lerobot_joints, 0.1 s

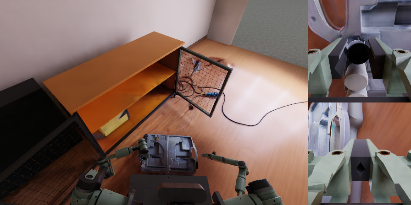R joints 97 -89 -46 -69 59 81 -27, 464 -363 93, 44 66 -61, -1 -68 -74, 0. L joints 48 84 -35 -82 -41 93 -66, 417 206 105, 0 0 -100, -4 -100 0, 25. Camera -97 78 1455, 67 3 -74, 3 -100 -1
{"right_j1.pos": 97.4, "right_j2.pos": -88.5, "right_j3.pos": -46.3, "right_j4.pos": -68.6, "right_j5.pos": 58.7, "right_j6.pos": 81.3, "right_j7.pos": -26.7, "right_grip.pos": 0, "left_j1.pos": 47.6, "left_j2.pos": 84.1, "left_j3.pos": -35.4, "left_j4.pos": -82.3, "left_j5.pos": -41.5, "left_j6.pos": 93.2, "left_j7.pos": -66.2, "left_grip.pos": 34}

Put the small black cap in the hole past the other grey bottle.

{"right_j1.pos": 97.4, "right_j2.pos": -88.5, "right_j3.pos": -46.3, "right_j4.pos": -68.6, "right_j5.pos": 58.7, "right_j6.pos": 81.3, "right_j7.pos": -26.7, "right_grip.pos": 0, "left_j1.pos": 47.5, "left_j2.pos": 84.4, "left_j3.pos": -35.3, "left_j4.pos": -81.6, "left_j5.pos": -41.5, "left_j6.pos": 93.2, "left_j7.pos": -66.2, "left_grip.pos": 16}
